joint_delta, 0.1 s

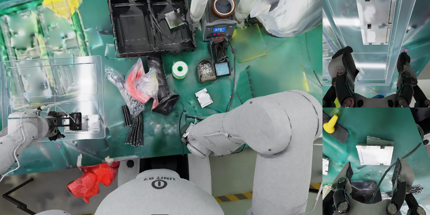R joints 30 -95 -71 -126 -132 -22 -1, 201 -132 48, 0 0 -100, -83 56 0, 81. L joints 72 1 -43 -116 59 -44 -37, 240 422 91, 0 0 -100, -100 -5 0, 78. Camera 287 -13 977, 3 2 -100, -1 -100 -2

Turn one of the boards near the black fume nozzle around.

R489498498506499498504501 L500500500500500500500499
